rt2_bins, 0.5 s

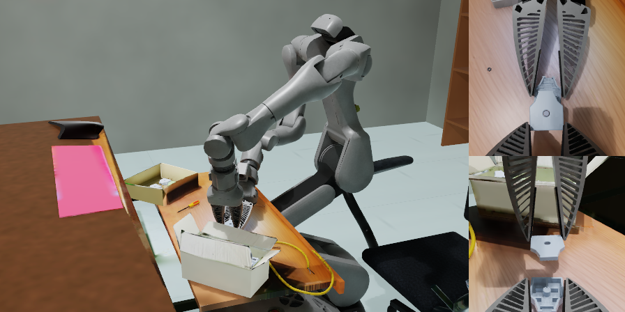R 451 262 23, 49 74 -46, 84 -55 0, 35. L 484 314 62, -18 -30 -94, -86 51 0, 33. Camera 962 1689 818, -32 -88 -34, -94 34 0

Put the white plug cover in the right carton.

0 148 82 179 119 132 97 184 130 119 139 128 128 135 191
